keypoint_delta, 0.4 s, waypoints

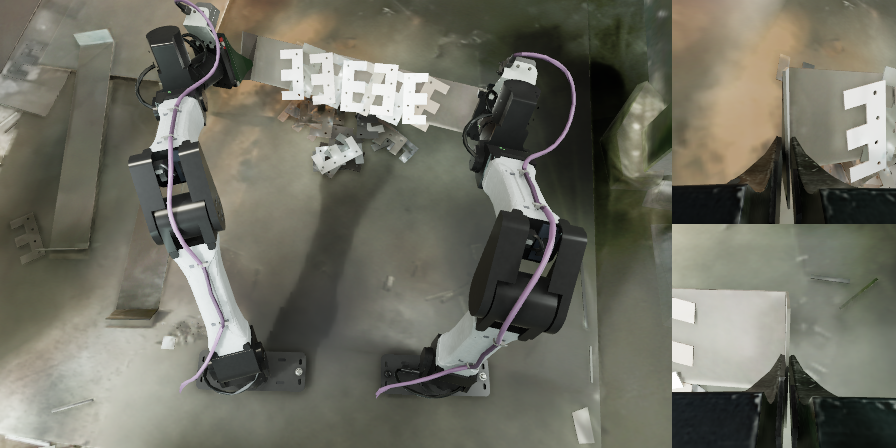R 300 777 488, 17 51 84, 97 5 -23, 2. L -185 785 619, 50 32 80, 85 -35 -39, 6. Camera 890, 1 95 31, 100 -1 0

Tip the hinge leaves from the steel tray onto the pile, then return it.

R494528488509402531500401534 L494525492491410515502400514
